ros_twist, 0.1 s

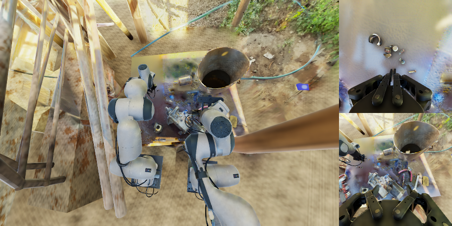R 347 -150 397, 49 0 -87, 2 -100 1, 89. L 662 275 21, -1 -1 -100, 39 -92 0, 8. Camera 65 -9 1125, 33 7 -94, 10 -99 -4

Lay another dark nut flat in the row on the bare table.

right_twist: {linear: {x: 0.000, y: 0.000, z: 0.000}, angular: {x: 0.00, y: 0.00, z: 0.00}}
right_gripper: {position: 0.089}
left_twist: {linear: {x: -0.114, y: -0.079, z: 0.028}, angular: {x: -0.01, y: 0.01, z: 0.09}}
left_gripper: {position: 0.000}
